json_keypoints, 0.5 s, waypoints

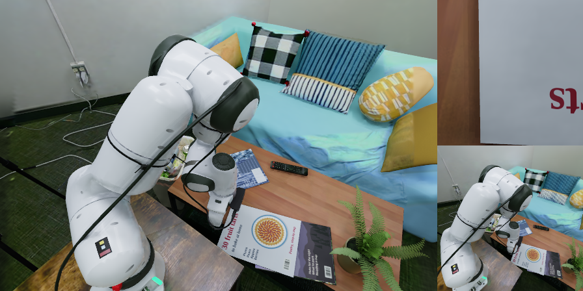R 342 -54 13, 1 -1 -100, -96 -29 -1, 82. Camera -26 -309 887, 55 42 -73, 60 -80 -1
{"arm": {"points": [339.9, -52.8, 132.9, 390.2, -39.1, 13.5, 292.9, -68.6, 12.4]}}

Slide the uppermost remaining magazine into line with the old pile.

{"arm": {"points": [339.4, -58.0, 133.0, 390.2, -44.8, 13.5, 292.0, -73.8, 12.5]}}
